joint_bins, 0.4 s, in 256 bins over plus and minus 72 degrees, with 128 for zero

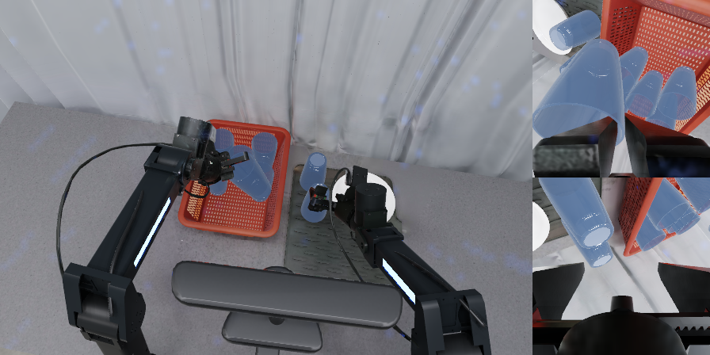R joints 12 100 57 8 -16 25, 455 -102 198, 69 44 -58, -13 86 49, 81. L joints -9 102 92 -47 15 -28, 446 135 279, 45 -34 -82, -14 89 -44, 6. Camera 2 22 1048, 49 3 -87, 10 -100 2

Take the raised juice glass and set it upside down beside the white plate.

122 122 119 142 110 150 254 132 123 108 155 156 115 0
